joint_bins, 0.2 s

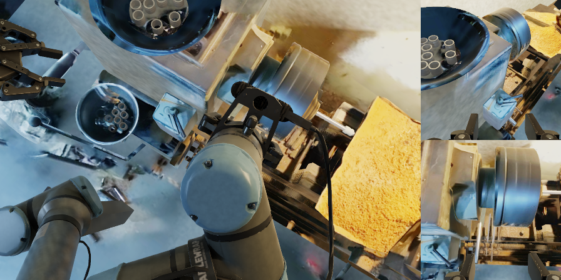R joints -37 -84 -89 -78 74 42, 482 -17 1288, 43 7 -90, 14 -99 -1, 58. L joints -27 -59 -102 -125 47 111, 370 330 1304, 51 -52 -68, -68 -73 4, 53. Camera 344 -38 1876, 14 10 -98, 59 -81 0

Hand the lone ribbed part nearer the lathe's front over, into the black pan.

135 105 154 125 127 130 145 126 118 135 111 128 158 129
